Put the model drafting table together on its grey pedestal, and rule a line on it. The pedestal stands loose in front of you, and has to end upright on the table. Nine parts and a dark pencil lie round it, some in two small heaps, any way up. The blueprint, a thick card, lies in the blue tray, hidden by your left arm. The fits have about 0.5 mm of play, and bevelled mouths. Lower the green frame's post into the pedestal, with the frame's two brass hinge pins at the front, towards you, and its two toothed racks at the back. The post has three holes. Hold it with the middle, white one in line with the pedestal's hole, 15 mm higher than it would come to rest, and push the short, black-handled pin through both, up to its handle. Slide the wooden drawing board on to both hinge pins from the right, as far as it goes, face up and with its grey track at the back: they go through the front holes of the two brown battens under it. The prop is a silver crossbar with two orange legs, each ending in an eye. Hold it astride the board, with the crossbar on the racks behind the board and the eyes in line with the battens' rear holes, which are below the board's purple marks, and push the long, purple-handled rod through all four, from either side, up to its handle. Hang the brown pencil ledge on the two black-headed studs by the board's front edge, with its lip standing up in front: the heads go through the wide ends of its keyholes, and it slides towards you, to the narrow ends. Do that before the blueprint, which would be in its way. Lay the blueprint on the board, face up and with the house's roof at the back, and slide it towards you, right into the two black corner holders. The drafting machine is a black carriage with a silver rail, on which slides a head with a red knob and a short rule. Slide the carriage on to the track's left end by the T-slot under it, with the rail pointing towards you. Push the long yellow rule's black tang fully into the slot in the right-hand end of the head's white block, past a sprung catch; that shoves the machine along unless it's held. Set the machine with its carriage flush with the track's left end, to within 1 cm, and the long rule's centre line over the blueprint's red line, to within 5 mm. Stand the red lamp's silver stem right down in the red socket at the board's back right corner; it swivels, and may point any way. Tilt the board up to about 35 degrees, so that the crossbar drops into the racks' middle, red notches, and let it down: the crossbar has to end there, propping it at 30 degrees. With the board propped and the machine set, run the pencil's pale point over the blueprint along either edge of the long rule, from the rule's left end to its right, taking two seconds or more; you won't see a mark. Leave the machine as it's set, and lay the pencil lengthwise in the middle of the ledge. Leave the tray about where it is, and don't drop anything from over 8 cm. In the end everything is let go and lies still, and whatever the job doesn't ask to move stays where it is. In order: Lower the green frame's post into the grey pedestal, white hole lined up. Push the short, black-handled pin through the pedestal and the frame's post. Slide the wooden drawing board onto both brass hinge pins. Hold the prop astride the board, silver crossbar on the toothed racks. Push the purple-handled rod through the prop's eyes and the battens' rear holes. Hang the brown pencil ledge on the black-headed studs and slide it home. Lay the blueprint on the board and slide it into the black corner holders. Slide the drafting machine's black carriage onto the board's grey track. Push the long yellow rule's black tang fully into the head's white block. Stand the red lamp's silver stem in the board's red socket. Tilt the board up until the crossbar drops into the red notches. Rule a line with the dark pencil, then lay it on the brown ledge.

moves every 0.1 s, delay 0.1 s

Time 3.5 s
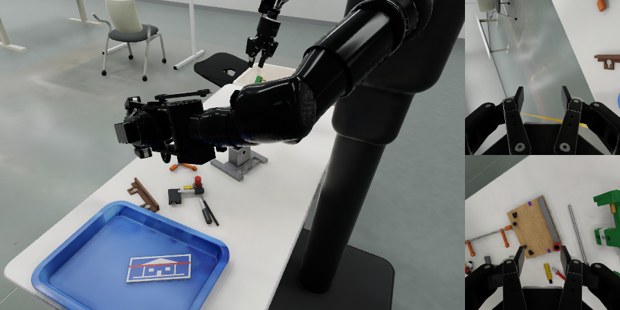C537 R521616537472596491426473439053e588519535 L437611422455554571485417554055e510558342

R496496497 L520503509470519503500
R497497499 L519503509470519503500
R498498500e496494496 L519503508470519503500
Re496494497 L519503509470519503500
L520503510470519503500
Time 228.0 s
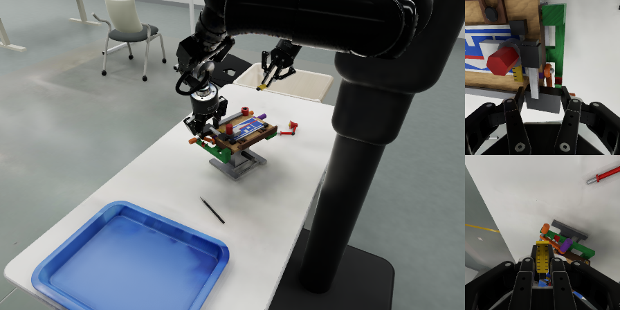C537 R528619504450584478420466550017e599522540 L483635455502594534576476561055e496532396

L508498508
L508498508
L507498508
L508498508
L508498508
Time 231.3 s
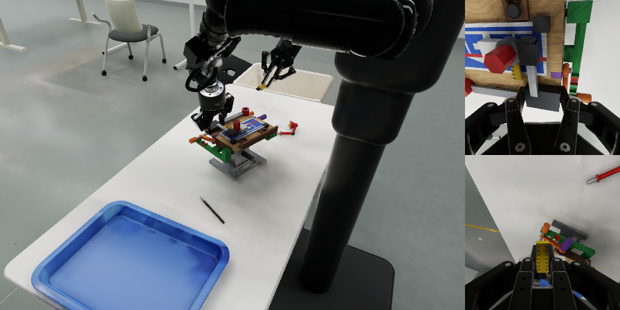C537 R528619504450584478420466550017e599522540 L487634459503594534576476560052e496532397

hold
hold
hold
hold
L501500500500500500514
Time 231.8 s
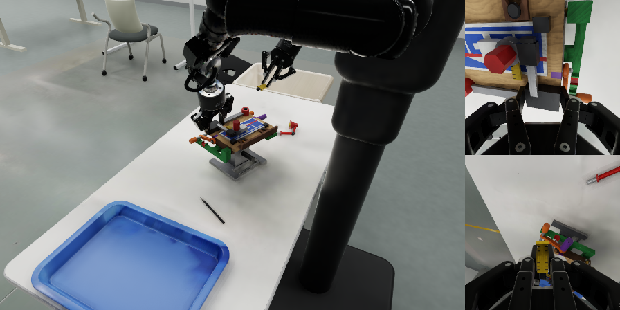C537 R528619504450584478420466550017e599522540 L487634459503594534576476560052e496532397

hold
hold
L497500498499500501492
L497500498500500502491
L497500499500500501494
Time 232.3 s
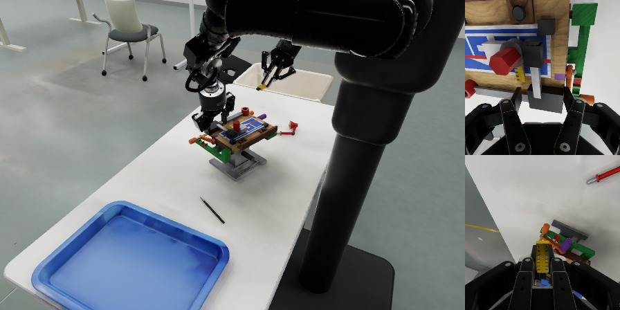C537 R528619504450584478420466550017e599522540 L488635459504594534576475560057e496533397

L498499500
L498499500
hold
R499503489499503496490 L498498500496498505500
R498506477499506491490 L497497500492496510500
R496509464499510486490 L497496500489495514500
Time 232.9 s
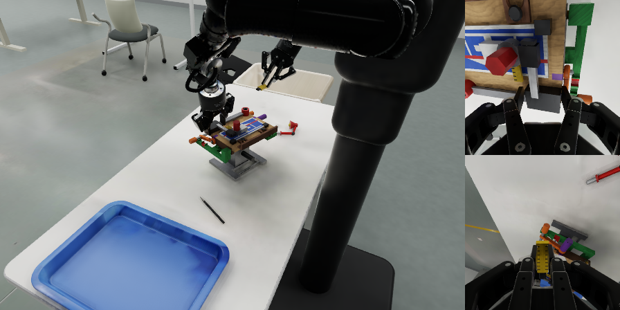C537 R528620502452585479421469552017e596523539 L487634459499595532576480562056e497531399

R495511453498513482490 L498496501487494516500
R496510457499512484490 L499496500488495514500
R496511452499513483490 L500497500491496510500
R497512449499514481490e447505467 L502498500494498507500
R498511454499512483490e450500467 L502499501496499504500
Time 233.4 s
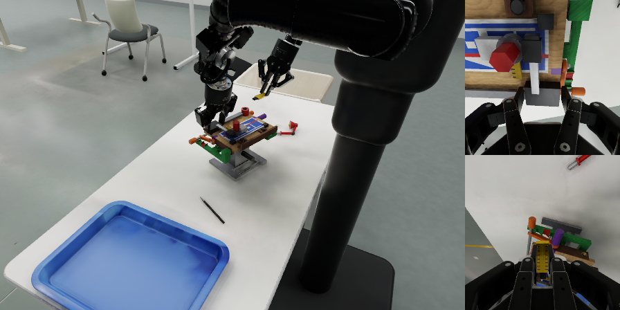C537 R526623490464592482424482563017e585526534 L486633459487597522575495566056e499529403

R499511454499512483490 L503499502498499502500
R499510458499511484490 L504500502
R499510461500511485490e458497461 L504500503
R498508464500510487490e463494462 L504500503
R496508470500507490490 L504500503
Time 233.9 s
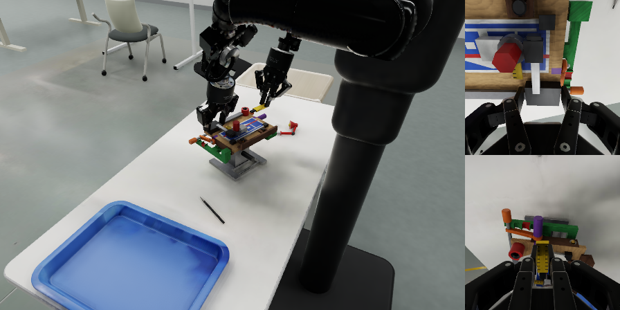C537 R526626479476596484429494570017e575527526 L487633460485597521575497567056e499529404

R496510478500505492490 L504500503
R495510483500504495490 L504500503
R495509487500503496490e480491473 L504500503
R495508490500502497490e482488474 L504500503
R494507492 L503500502
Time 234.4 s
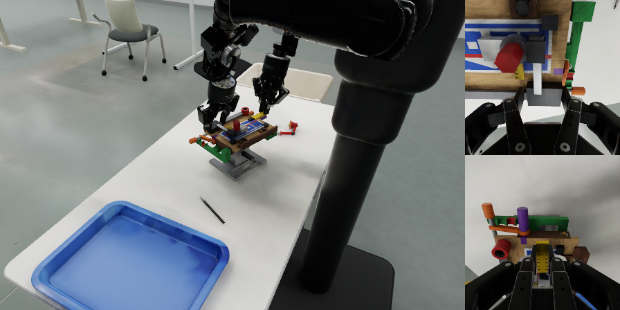C537 R525629473482597485432499574017e568526518 L487633460485597521574497567056e500529405

R494507493 L502500502
R494506495
R496504496e490492483
R497503497e492492486
R497501499 L499500499
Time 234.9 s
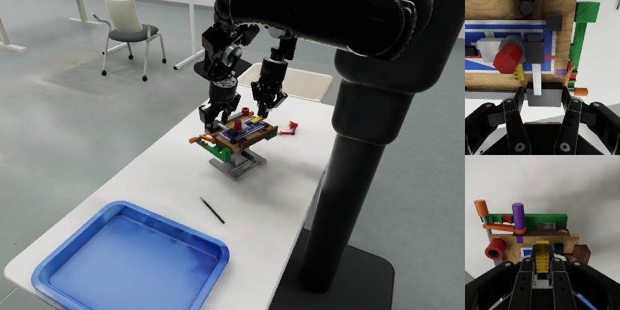C537 R524631471483597485433500574017e564524513 L488633461485597521574497567056e500529405

R497500500 L498500498
R498500500 L498500498
R498499500 L498500498
L498500498500500501482
L498500498499500501482
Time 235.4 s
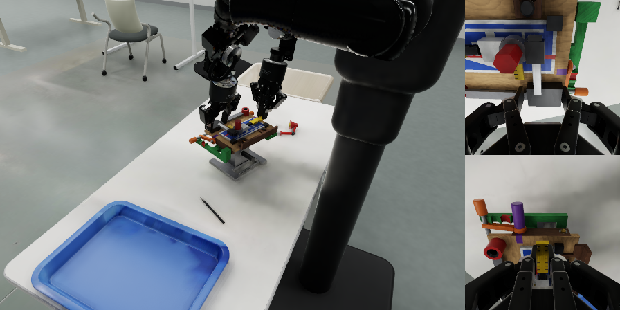C537 R524631471482597485433499574017e563523511 L488633461485597521574497567050e500529405

L498500498499500501489
L498500498499500500489
L499500499500500500489
hold
hold
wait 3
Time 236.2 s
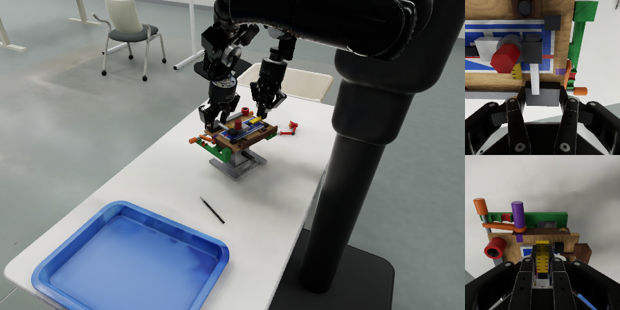C537 R523630471482597485433499574017e563522511 L488633460485597521574497567050e500529405

hold
hold
R501502500
R501501500
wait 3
R501502501
R502504501
R502504501
R500503500
R498502498e496497492
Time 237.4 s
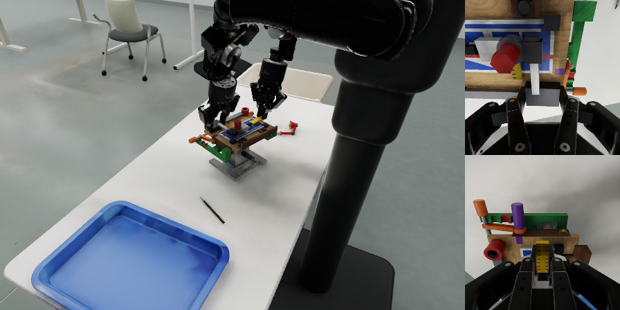C537 R524631472482597485433499574017e563523511 L488633460485597521574497567050e500529405

R497501497e495496490
R496501496
R494499496
R494499496
R494498496
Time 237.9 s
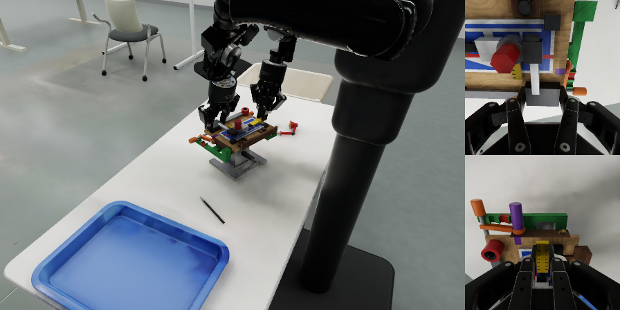C537 R523632471483597485433500574017e562522509 L488633460485597521574497567050e500529405

R494498496
R493498496
R493498495
R492498495
R491498494
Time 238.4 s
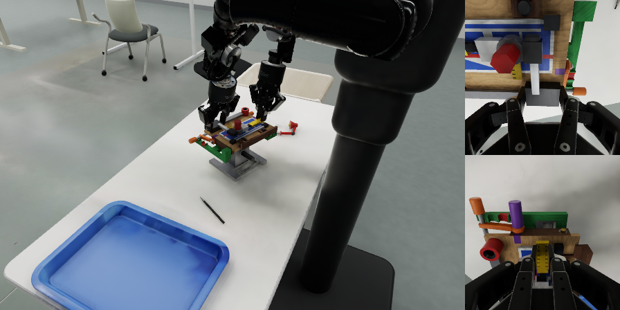C537 R523632470484598485433500574017e562523508 L488633460485597521574497567050e500529405

R491497493
R491497492
R492497492
R493497493e496497491
R493497493e496497491
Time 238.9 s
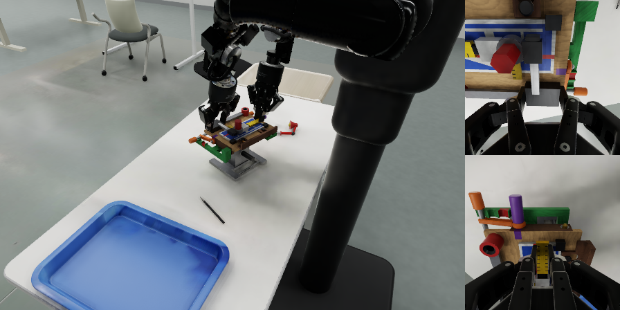C537 R521632469483597485433499574017e561523506 L488633461485597521574497567050e500529405

R493497493
R493498493
R493498493
R493498493
R492497493
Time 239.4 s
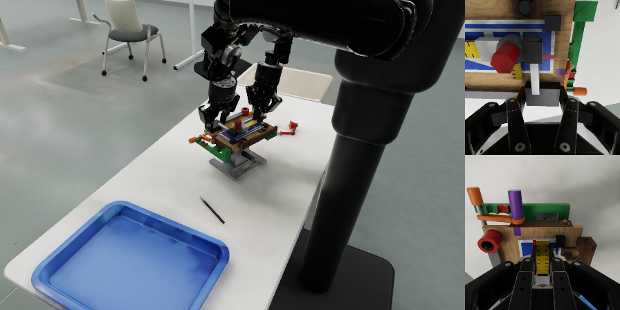C537 R520632468483597486433499574017e560523505 L488633460485597521574497567050e500529405

R493497494
R494497495
R494497495
R500500500500500500490
hold
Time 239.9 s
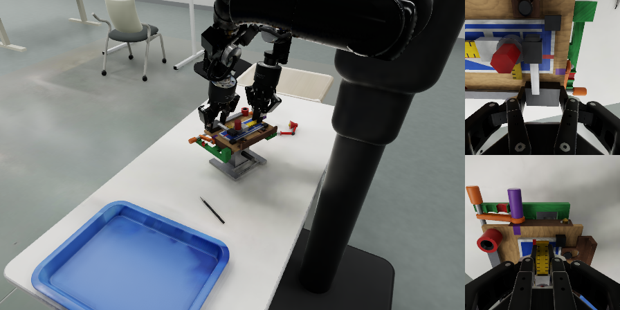C537 R520632468484598486433500574017e560523504 L488633460485597521574497567050e500529405

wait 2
R500501500
R500502501
R499502503 L500500500500500500525
R497502504 L500500500500500500525
R496502504 L499500499499500501517
R496502504 L499498499
R497502504 L500496498
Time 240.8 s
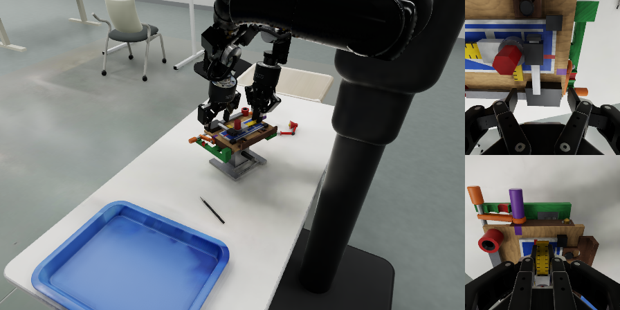C537 R519633469484598486433500574017e560523504 L488633461485597521574497567073e500529405

R498502503 L500494498
R498501502 L500492498
R498501502 L500491498
R498501502 L499490498
R498501502 L500490498
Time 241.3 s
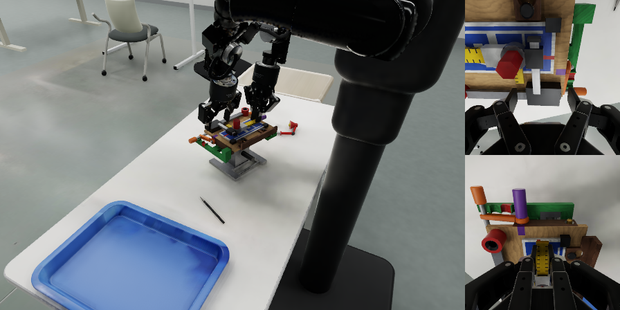C537 R519633469484598486433500574017e560523504 L489632460485597520575498567073e500527405

R498501502 L500490498
R498501502 L500490498
R498501502 L499490498
R498501502 L499490498
R498501502 L499490498
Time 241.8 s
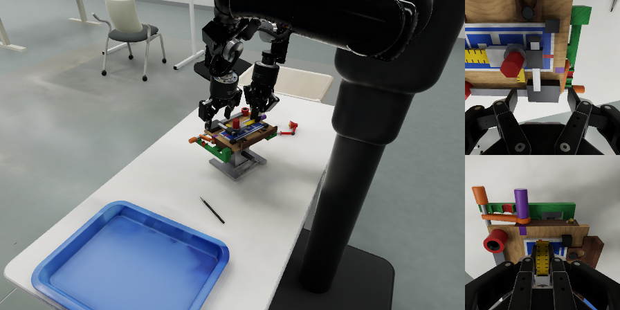C537 R518633470484598486433500574017e560523504 L489629459485597520575498567073e500525404

R498501502 L500490498
R498501502 L500490498
R498501502 L500490498
R498501502 L500490498
R498501502 L500489498
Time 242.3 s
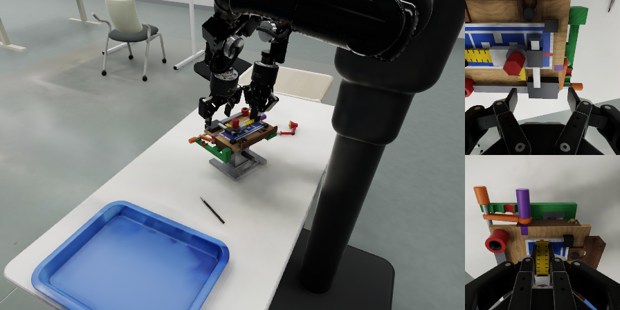C537 R518633470484598486433500574017e560523504 L489627459485597521575498567073e500524403

R498501502 L500489498
R498501502 L500489498
R498501502 L500490498e503487500
R499501501 L500492498e504489501
R500501500 L500495498
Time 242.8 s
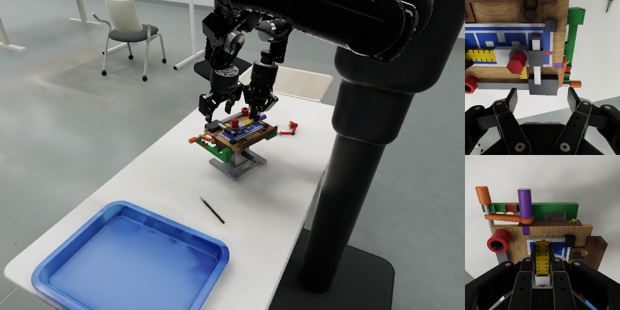C537 R517633470484598486433500574017e560523504 L489624459485597521575497567073e500521402

L499497498
L499498499
hold
hold
hold
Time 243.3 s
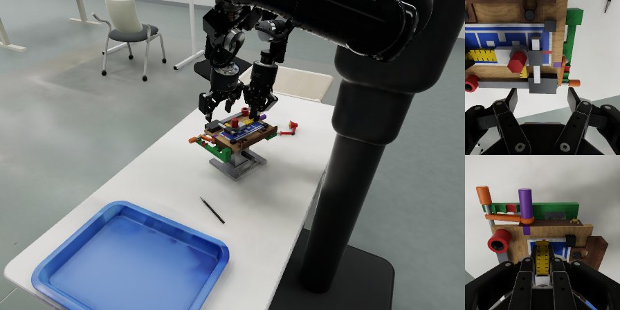C537 R517633471484598486433500574017e560523504 L489624458485597521574498567073e501520403

hold
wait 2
R502501498
R504501496
R504501496
R503501497
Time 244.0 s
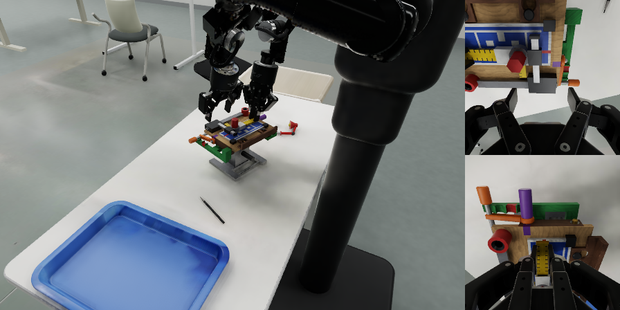C537 R517633471483598486433499574017e560523504 L489624458484597520575498567073e501519403

R502501498
R501501498
R501501498
R501501498
R501501498
R501501498
R501501498
R501501498
R501501498
R501501498
R501500498
R501500498500500500516
R501500498500500500516
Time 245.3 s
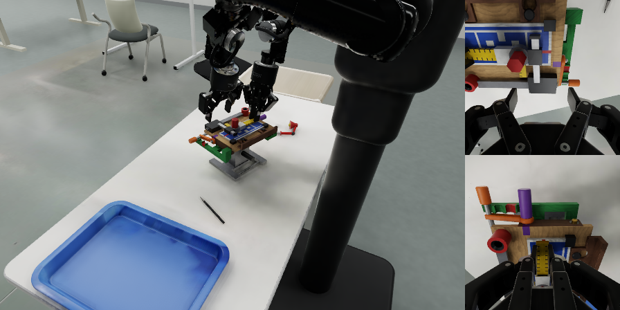C537 R518633470483598486433499574024e560523504 L489624458485597521575498567073e501520403

R501500499500500500513
hold
hold
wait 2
R501490501
R503480503
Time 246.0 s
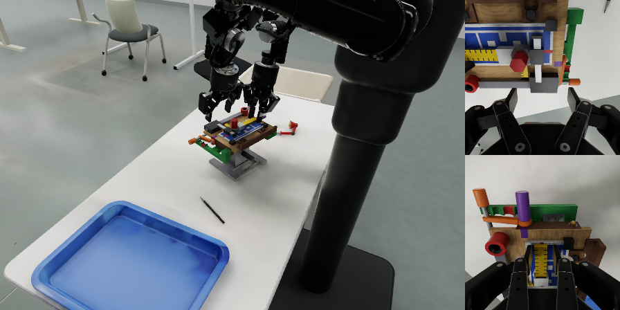C537 R518633470484598486433500574032e560522505 L489624458485597521575498567073e501520403

R504470504
R504464507
R507466509501492501500
R509470512502484501500
R512476514503477501500e509469501
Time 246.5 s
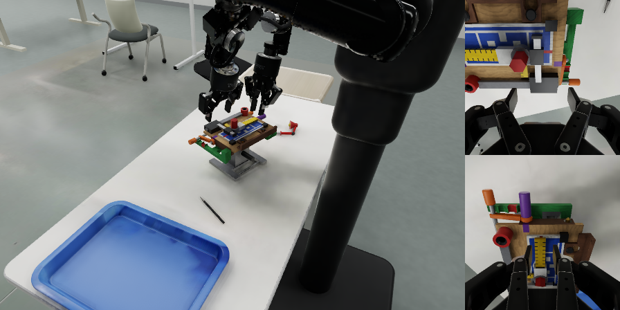C537 R520624471484598485429499571032e562515506 L489624458485597520574498567073e501520403

R513481517503472502500e508472500
R514486518504469502500
R516489519504467502500
R517492520505466501500
R517494520505465501500
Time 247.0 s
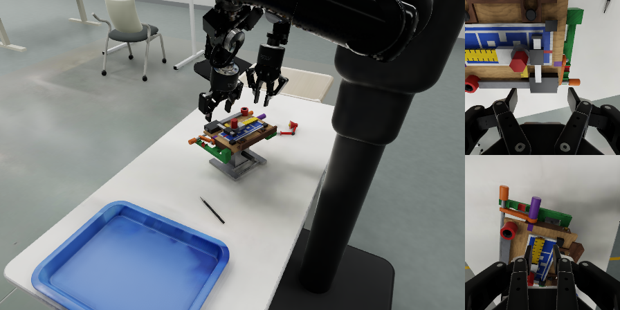C537 R524620475486598484412495547032e564509507 L489624458485597520574498567073e501520403

R517497520505465501500e507491508
R517499521505464501500e507494510
R518501521505464502500
R518502521505464502500
R518504521505464502500
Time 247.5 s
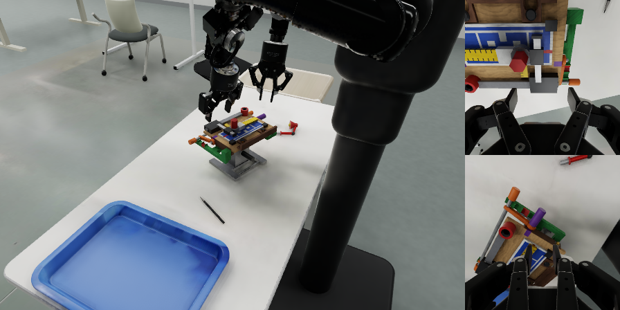C537 R528620480490598484401492514032e565507508 L489624458485597520574498567073e501520403

R517506521505464502500
R517508521505464502500
R517509521505464502500
R517511521505464501500
R517512521505464502500
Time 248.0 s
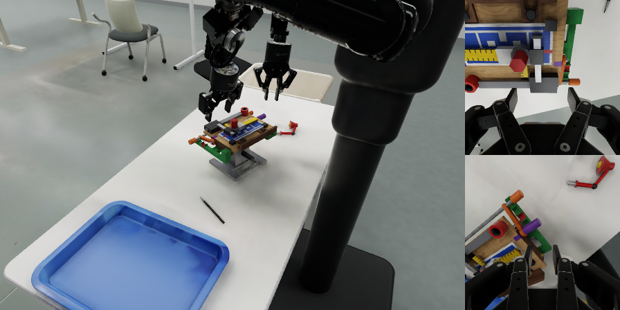C537 R532622485492599485402490482032e566507508 L489624458485597521574498567073e501520403

R517514520505464502500
R518517519505464502500
R518519519505464501500e499511506
R519522519505464501500e499514508
R519524519505464501500
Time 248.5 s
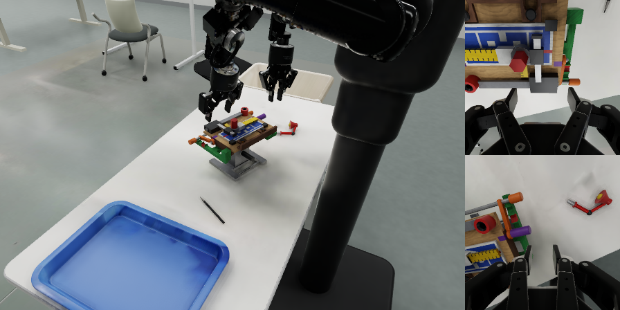C537 R537627490495599488417489446032e565508509 L489624458485597521574498567073e501520403

R517525520505465502500
R517527520505465502500
R517528519505465502500e499521509
R517530518505464501500e499524510
R516531518505464501500
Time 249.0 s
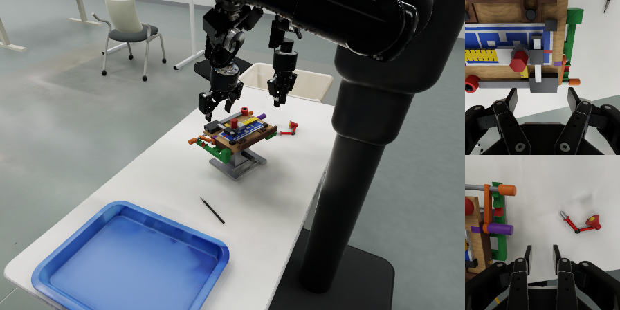C537 R542635495497600491440491420032e565513510 L489624458485597521574498567073e501520403

R516533519504464502500
R515535520504465502500
R516537520504464502500
R516539519505464502500e500533507
R515540517504466502500e501535508
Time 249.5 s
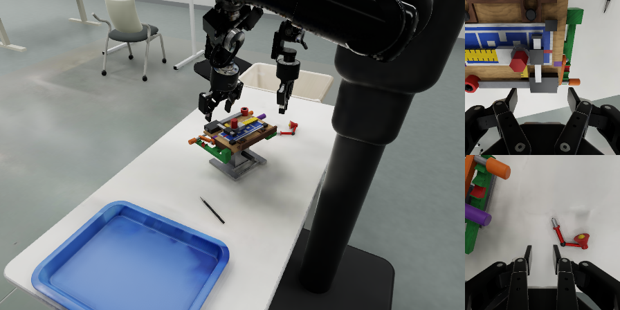C537 R546643499498600494467493406032e564520512 L489624458485597521574498567073e501520403

R513539516504469502500
R511537514503474502500
R509530511503480501500
R506526508502485501500e505526508
R504523506502490501500e507524509
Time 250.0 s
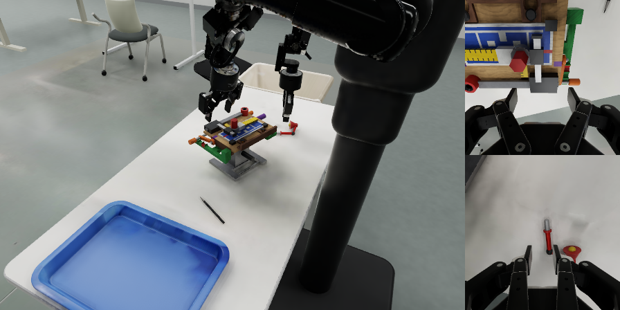C537 R549653503498600496492496400032e564529513 L489624458485597521574498567073e501520403

R502520504501493501500
R501518505501496501500
R500515504501497501500
R500513504
R500512503e507515508
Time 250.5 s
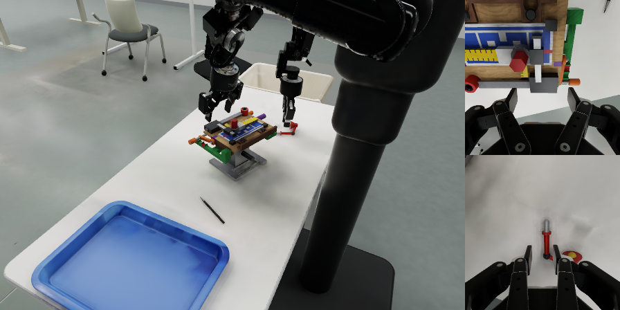C537 R550658503497600496498496400032e566534515 L489624458485597521574498567073e501520403

R500511503e508515508
R500510503
R499508504
R499506504
R499504503
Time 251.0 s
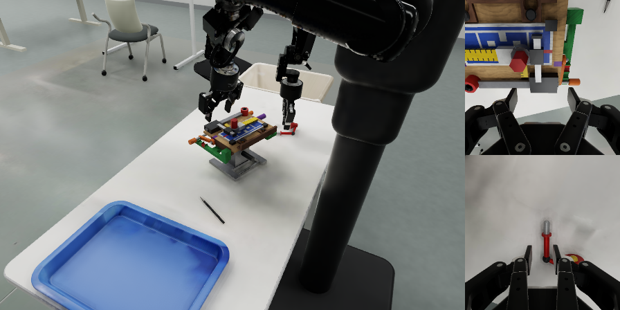C537 R550660503497600496499496400032e567537516 L489624458485597521574498567073e501520403

R499503503
R499502503
R499501503
R500500502
hold
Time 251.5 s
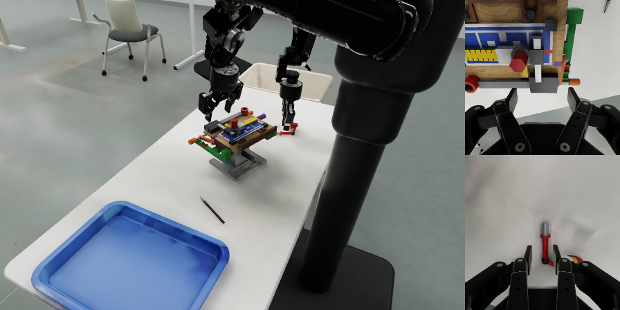C537 R550661504497600497499497400032e567538516 L489624458485597521574498567073e501520403

hold
hold
hold
hold
hold
hold
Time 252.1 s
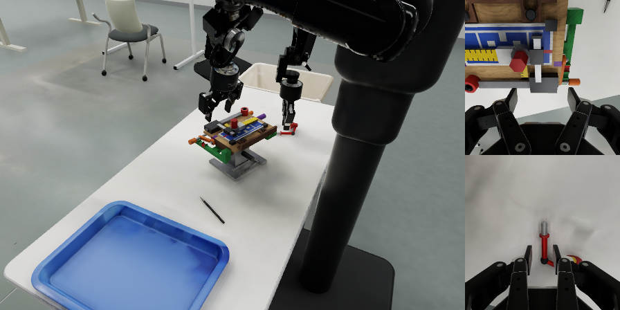C537 R550661504497600497499497400032e567538517 L489624458485597521574498567073e501520403

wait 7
R500503500
R500505500
R500507500
R501507499
R502509499
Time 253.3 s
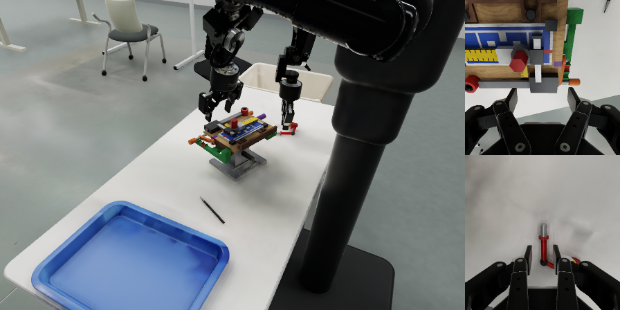C537 R549661504496600497499497400032e567539516 L489624458485597521574498567073e501520403

R502509499e506512504
R502510499e507513505
R502509499
R502509501
R502509501
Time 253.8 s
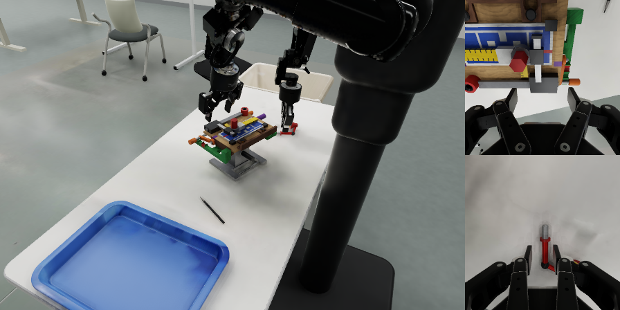C537 R549664504497600497499497400032e568541517 L489624458485597521575498567073e501520403

R502509501
R502508501
R502509500e507512504
R502509499e507513504
R502510499500499499500
